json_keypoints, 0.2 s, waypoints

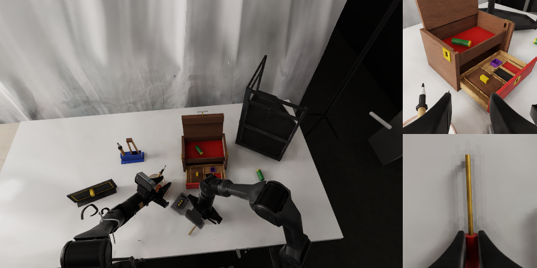R 171 15 18, -23 17 -96, 68 73 -3, 13. L 286 147 150, 65 -66 -38, -71 -70 1, 39. Camera -121 25 1057, 56 -4 -82, -9 -100 -1
{"right": {"points": [198.9, -6.4, 133.1, 159.8, 2.4, 18.8, 182.7, 26.7, 17.7]}, "left": {"points": [207.9, 225.7, 195.3, 265.1, 126.2, 149.8, 306.6, 167.4, 149.4]}}

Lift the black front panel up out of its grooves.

{"right": {"points": [198.4, -6.1, 131.4, 163.2, 7.7, 17.0, 176.9, 22.2, 16.3]}, "left": {"points": [207.7, 225.8, 195.1, 264.5, 125.7, 149.7, 307.0, 167.9, 149.4]}}
